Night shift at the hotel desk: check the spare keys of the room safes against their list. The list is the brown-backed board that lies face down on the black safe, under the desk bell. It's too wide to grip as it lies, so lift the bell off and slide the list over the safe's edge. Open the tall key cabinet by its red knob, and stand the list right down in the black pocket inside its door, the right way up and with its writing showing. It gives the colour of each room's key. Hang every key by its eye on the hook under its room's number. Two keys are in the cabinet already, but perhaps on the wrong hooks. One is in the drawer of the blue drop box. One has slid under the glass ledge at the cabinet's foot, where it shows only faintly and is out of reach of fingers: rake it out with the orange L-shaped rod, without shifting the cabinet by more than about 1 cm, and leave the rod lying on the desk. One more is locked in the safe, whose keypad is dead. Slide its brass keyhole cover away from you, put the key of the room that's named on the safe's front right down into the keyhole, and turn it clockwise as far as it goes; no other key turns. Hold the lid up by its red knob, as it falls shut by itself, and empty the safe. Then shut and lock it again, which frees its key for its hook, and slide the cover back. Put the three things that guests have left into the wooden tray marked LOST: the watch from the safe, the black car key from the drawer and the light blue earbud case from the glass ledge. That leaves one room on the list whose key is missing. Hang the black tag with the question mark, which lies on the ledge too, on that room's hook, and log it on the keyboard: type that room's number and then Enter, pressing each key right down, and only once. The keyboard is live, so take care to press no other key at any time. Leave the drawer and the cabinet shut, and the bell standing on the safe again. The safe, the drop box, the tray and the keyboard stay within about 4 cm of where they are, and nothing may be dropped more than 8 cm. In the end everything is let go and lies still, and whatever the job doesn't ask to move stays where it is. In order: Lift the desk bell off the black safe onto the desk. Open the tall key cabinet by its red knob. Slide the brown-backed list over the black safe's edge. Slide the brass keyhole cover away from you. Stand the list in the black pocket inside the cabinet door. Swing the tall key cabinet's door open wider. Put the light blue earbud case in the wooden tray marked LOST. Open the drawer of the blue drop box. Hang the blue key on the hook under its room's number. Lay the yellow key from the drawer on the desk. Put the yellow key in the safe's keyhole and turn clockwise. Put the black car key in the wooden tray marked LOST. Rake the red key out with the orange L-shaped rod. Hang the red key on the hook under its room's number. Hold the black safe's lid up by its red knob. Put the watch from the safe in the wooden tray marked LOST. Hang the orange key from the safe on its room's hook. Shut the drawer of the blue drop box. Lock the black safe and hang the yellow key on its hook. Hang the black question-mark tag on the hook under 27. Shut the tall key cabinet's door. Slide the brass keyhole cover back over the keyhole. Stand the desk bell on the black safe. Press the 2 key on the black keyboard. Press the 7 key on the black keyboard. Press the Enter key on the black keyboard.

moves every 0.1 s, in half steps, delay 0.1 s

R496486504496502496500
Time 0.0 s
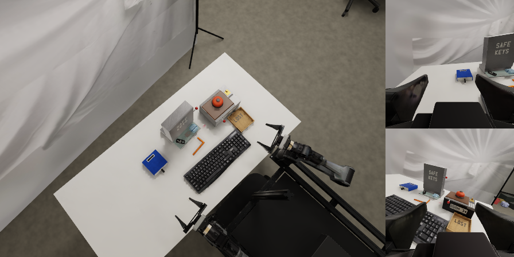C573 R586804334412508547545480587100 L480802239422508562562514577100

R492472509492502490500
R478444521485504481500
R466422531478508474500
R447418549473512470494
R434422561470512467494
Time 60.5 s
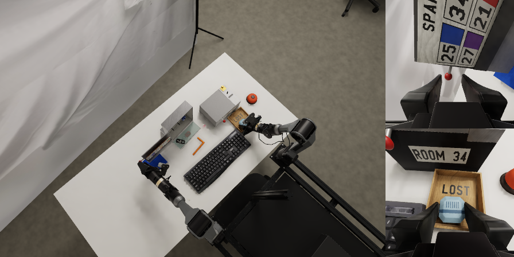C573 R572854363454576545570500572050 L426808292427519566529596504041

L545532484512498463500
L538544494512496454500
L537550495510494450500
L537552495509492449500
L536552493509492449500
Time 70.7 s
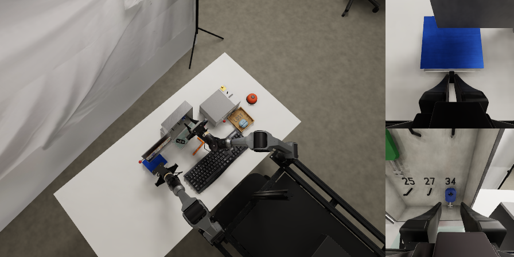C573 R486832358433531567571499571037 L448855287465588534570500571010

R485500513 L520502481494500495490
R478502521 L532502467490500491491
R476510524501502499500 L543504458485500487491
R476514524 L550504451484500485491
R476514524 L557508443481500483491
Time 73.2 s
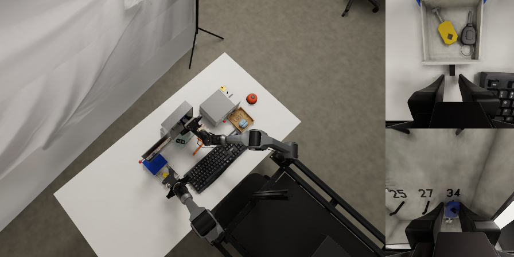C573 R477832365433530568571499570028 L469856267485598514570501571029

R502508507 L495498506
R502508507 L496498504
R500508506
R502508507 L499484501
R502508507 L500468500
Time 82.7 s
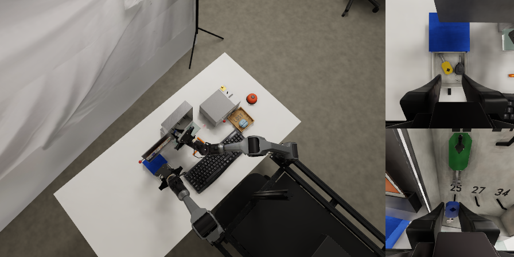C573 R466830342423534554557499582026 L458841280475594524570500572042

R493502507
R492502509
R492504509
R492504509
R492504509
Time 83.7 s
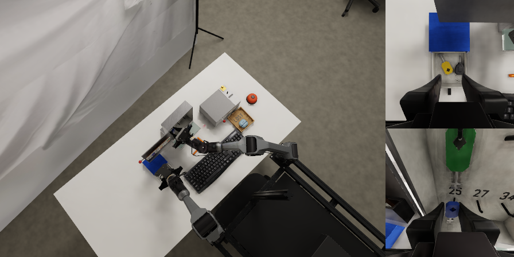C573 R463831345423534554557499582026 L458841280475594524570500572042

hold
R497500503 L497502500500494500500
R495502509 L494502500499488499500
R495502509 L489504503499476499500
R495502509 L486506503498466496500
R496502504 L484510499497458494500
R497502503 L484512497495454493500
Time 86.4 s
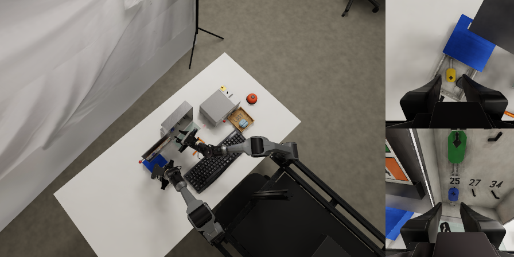C573 R471830339423536553557500582036 L452843281469595509528500596042

R514484491
R510486495
R506490497
R506490497
R506490497
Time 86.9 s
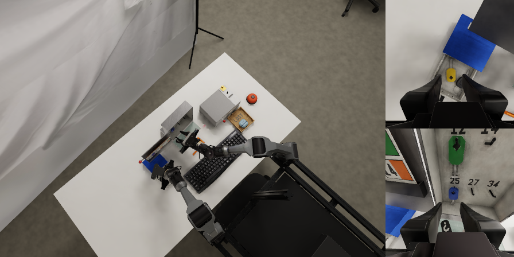C573 R473829338423535553557500582036 L452843281469595509528500596042

R504492498
R501494499
hold
hold
hold
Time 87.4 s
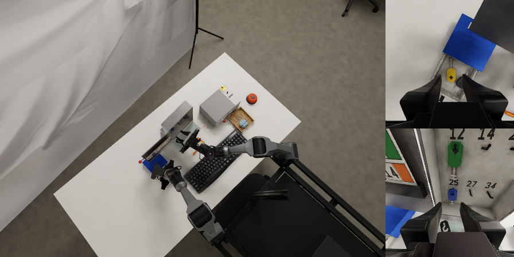C573 R473828338423534554557499582036 L452843281469595509528500596042

hold
hold
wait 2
R505490510504496498500 L499512501500502500494
R508478518510492495500 L497524500500502497494
R516460536518484492500 L494542500501502499493
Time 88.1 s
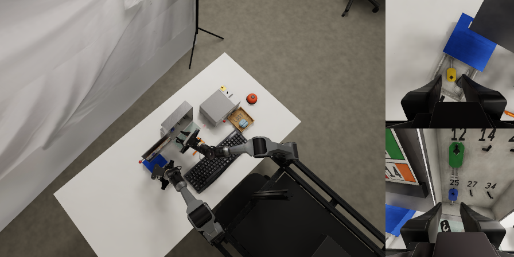C573 R474827337423534554556497583036 L452844281469595508529501596039

R521448549523478486500 L490554505
R515464538519482488500 L490540508
R523468537522480485500 L490532508
R533468538526476480500 L489528509
R543468542530472476500 L489526509
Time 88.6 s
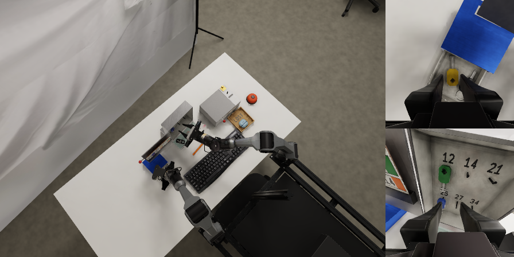C573 R478818346419532549545482587036 L452853280471595508530501595034

R550466546533470473500 L490524508
R554476541531472472500 L492514506
R557484536531472469500 L492508506
R559496530531474469500 L493504505
R562502527530474467500 L495502506
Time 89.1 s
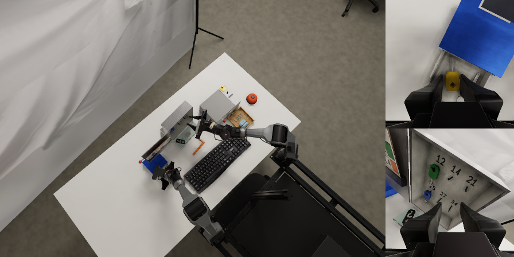C573 R489810355416537540523457587036 L451856281470595508530501595034

R564508525528474466500 L496502504
R566514525528474463500 L496502504
R568520524528476463505 L496504504
R568524524528476463505 L496504504
R566528522527478462500 L499504501500500500492
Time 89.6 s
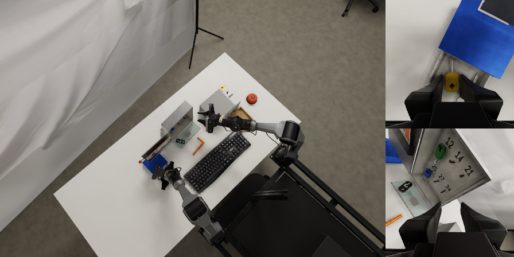C573 R503810360419548534496437578039 L451857281470595509530500595034

R568530524524478462500 L499502501500500500492
R570534524522480461500 L500502500499500499485
R570534524524480459500 L501502501499500499485
R572536525522482458500 L501502501500500500485
R572538525521482459500 L501502501500500500492
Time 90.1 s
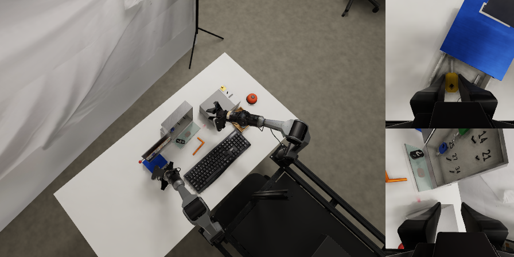C573 R516815365428561532466429561040 L450857281469595509529500596025

R574538529519484458500 L501502501500500500492
R574538529519482458500 L501502501500500500492
R575536530518484457500
R577536532519484455500
R578534533519484455500
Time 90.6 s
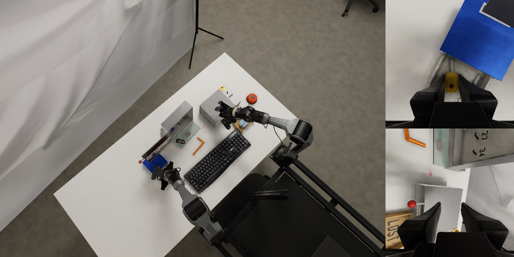C573 R531820371442574534440433544040 L450857281469595509529500596025

R580532534518484454500
R581530539515486454500
R581526539516486453500
R580520540515488454500
R574514538514490458500
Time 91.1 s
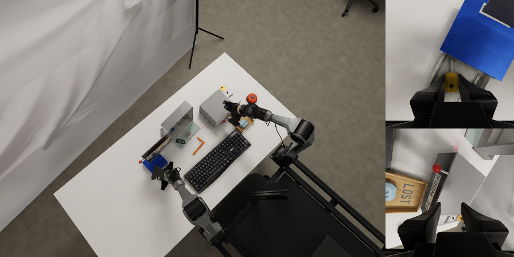C573 R546826378462584538418451528040 L450857281469595509529500596025

R558510531510494468500
R548504527509494476500
R539500525506496478500
R536500522505498480500
R532502518505498483500
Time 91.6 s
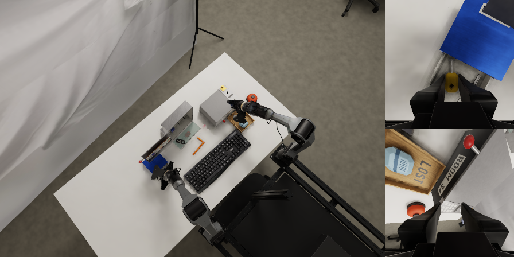C573 R556827383477587543408466520040 L450857281469595509529500596025

R526502516503500484500
R520500513502500489500
R520502510501500490500
R520502513501500490500
R520502513502500489500
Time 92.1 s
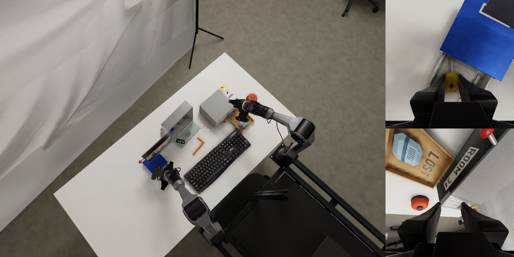C573 R560827385482587545405472517040 L450857281469595509529500596025

R520502510502500489500
R516502509500502492500
R510502507500502494500
R509502505
R507502504
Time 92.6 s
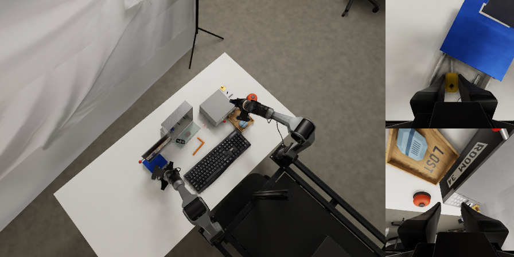C573 R562827387485587547404476515040 L450857281469595509529500596025

R506502503
R506502503
R506502503
R503502503
hold
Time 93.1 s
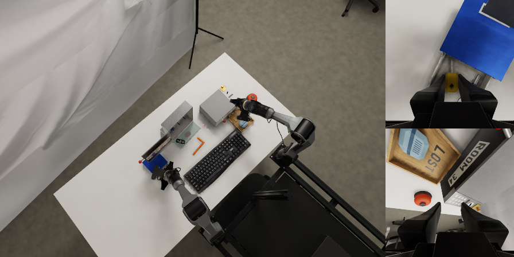C573 R563827387487587547404477516040 L450857281469595509529500596025

hold
hold
hold
hold
hold
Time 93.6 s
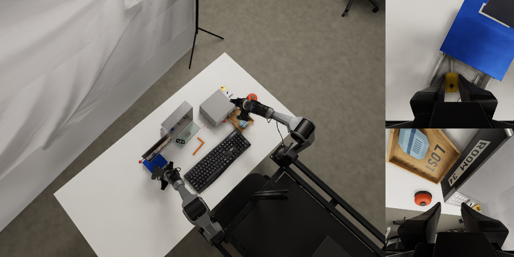C573 R563827387487587547404477516040 L450857281469595509529500596025

hold
L507484495
L515468489
L528446485
L537422480500500500490
L544420502501506501490
L551432527501512501490
L554448541501514501490
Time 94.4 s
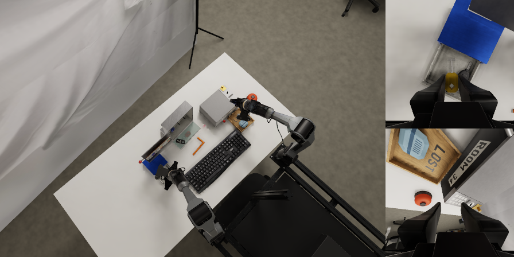C573 R563827387487587547404477516040 L458850281471595509533501594025

L553450548503516503490
L551448554504516504490
L551448557506516503490
L532454540506508503490
L532458540506508503490
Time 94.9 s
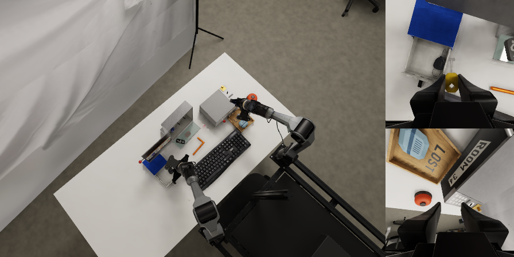C573 R563827387487587547404477516040 L471845292472595513547501588025

L538462545503510503490
L548462554503512503490
L533466538503508503490
L533468538504508501490
L538472545504510501490
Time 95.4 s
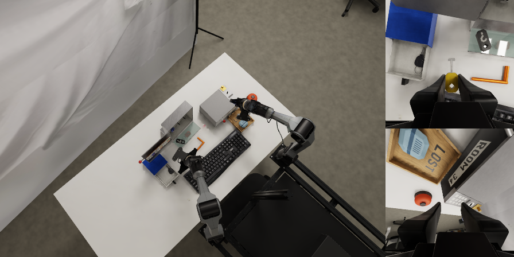C573 R563827387487587547404477516040 L481843302473595517556501583025

L549472556504512501490
L534472539504508501490
L534474539503508500490
L539478546503510500490
L549480556504514501490
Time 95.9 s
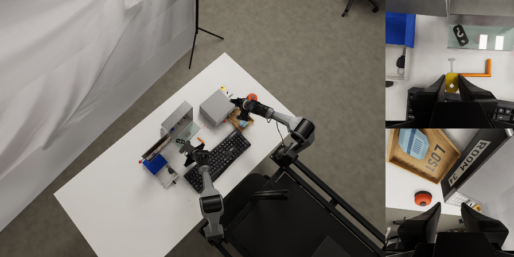C573 R563827387487587547404477516040 L491843312475595519564501577025

L534478539504510501490
L533482541504510501490
L536484546503512503490
L547488556503516503490
L532482540503510500490
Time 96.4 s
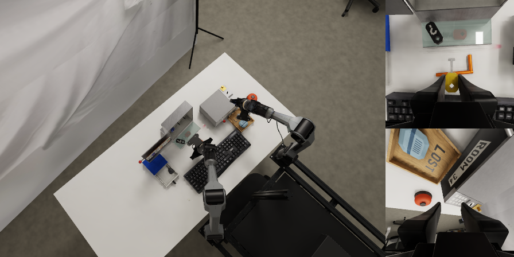C573 R563827387487587547404477516040 L501846322477595522572501570025

L532484540503510500490
L536486546503512500490
L547490556504516501490
L533484541504510501490
L533484541504510501490
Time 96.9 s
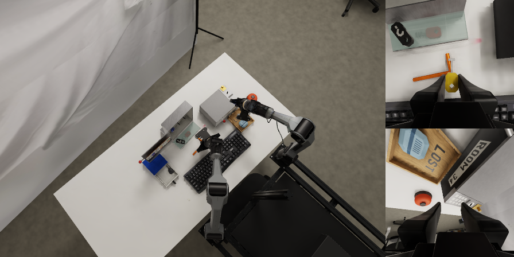C573 R563827387487587547404477516040 L512850331480595524579501561025

L530486544504510501490
L532486545504512501490
L526482537503510500490
L513486525503506500490
L502490515
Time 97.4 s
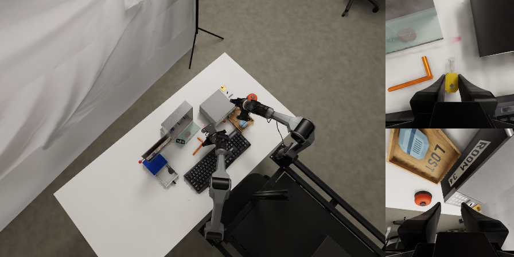C573 R563827387487587547404477516040 L520854339482595526584501554025

L496492513
L495490512
L495480514507498498490
L492476515508498500490
L492482515508498500490
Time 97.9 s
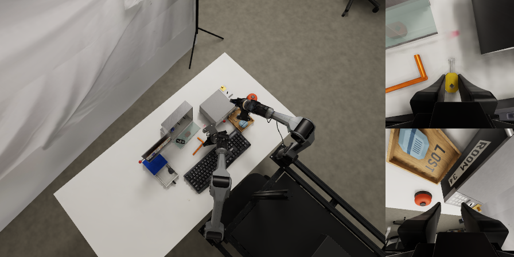C573 R563827387487587547404477516040 L521858339482595524585503553025

L492488512506498500490
L491490510
L490490508
L489492506
L490492505
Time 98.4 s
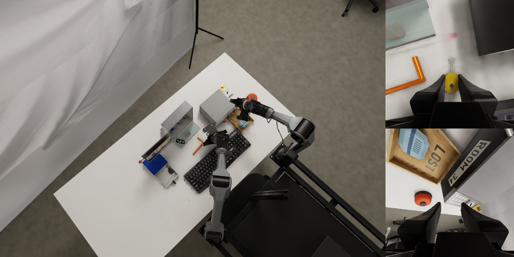C573 R563827387487587547404477516040 L521858340482595526585501553025

L490492505
L490492505
L489492503
L489492503
L490494502
L490494502
L490494502
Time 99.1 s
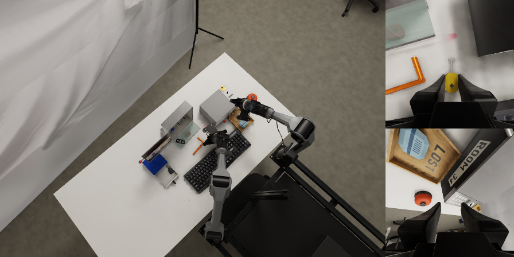C573 R563827387487587547404477516040 L521858341482595526585501553025

L493494502
L496494502
L496494502
L496496502
L496496502
L497496500
L499496501
L500496500
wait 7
L501498501501500499515
L500498500501500499515
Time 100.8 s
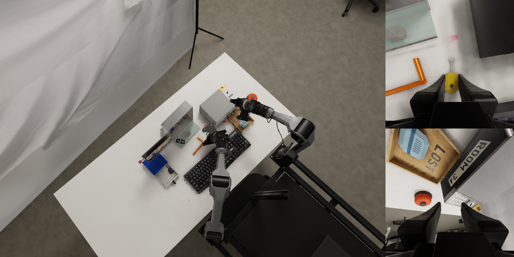C573 R563827387487587547404477516040 L520858341482595527585501553027

L500498500500500500509
hold
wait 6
L503480497
L504464496
R495498487499496499500 L502438489
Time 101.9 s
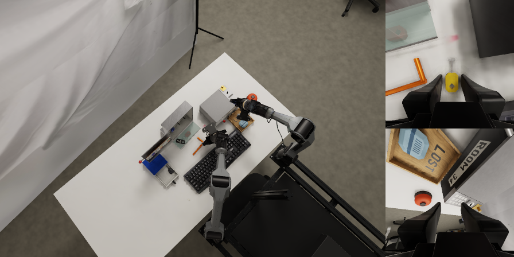C573 R563827387487587547404477516040 L520857341482595527584501554038

R490498472498492496500 L501420484
R489498471498492496500 L502434486
R481494453498486496500 L480456474500500497500
R477492436500480494500 L457478458500498497500
R478492429498478493500 L448490453497498497500
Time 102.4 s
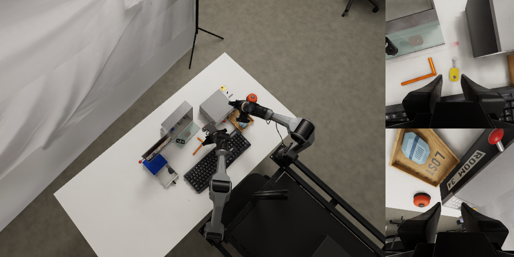C573 R560826383486588546403479510040 L519844337481594527584501554038

R478496423497476492500 L438498452500496497500
R475498420498476490500 L437502453500496497500
R473500416497474489500 L437504453
R484500440497482492500 L457504469
R480506444498482493500 L457504469501498496500
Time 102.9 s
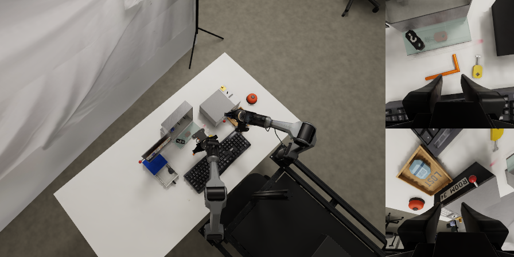C573 R554825368483589542401485493040 L505844326481595524582501558038

R472510442498480493500 L452504464
R461512430498474490500 L443506456501498496500
R473512449498480493500 L455504470
R467518456498482493500 L456504468500498497500
R455524457498480493500 L450504463500498497500
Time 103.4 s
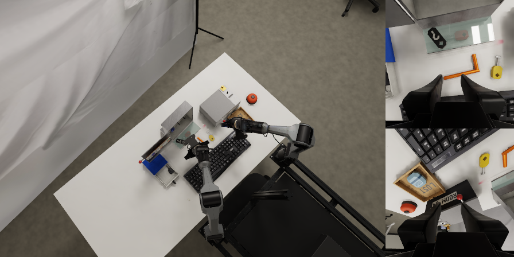C573 R548827357482590539403489480040 L494844318483596523580500560038

R444530449498476490500 L441504455500496497500
R460522461498482493500 L456504468
R459526465498482493500 L456504468501498499505
R453532465498480493500 L450504463501498499505
R443540462498478493500 L441504455501498496500
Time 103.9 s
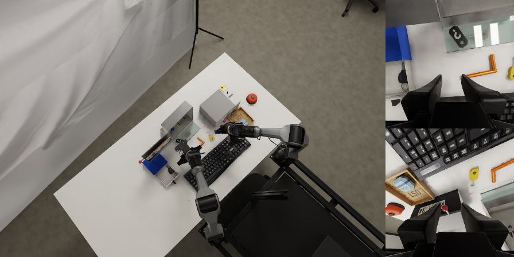C573 R539832350482592536406494467040 L483845310483596522578500562041

R459528468497484494500 L456504468
R459526471498484496500 L456504468
R455528470498482496500 L450504463501498499500
R449532467500480494500 L440504456
R463524472498484496500 L455504467501498499500
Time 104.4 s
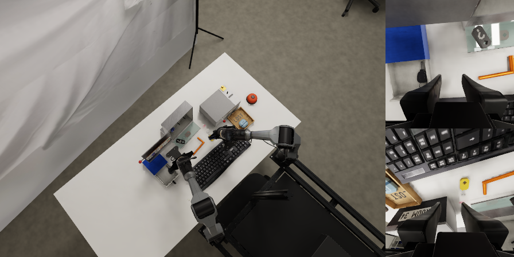C573 R529839344483593533410499456040 L472845301484597521576498564042

R473516479498490496500 L460504472501498499500
R481510483499492499500 L465504476
R484508485499494499500 L465504476500498497500
R488508486499494499500 L468504476
R488506486 L475504480
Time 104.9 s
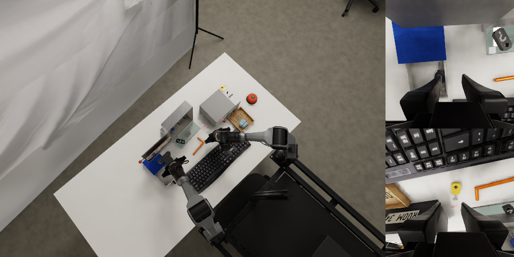C573 R524842342482593531413500450040 L463845294485597520575498566042

R491506489 L482504487
R495504490 L488504489
R497502492 L490504491
R498500493 L488504489
R498500493 L488504489500498497500
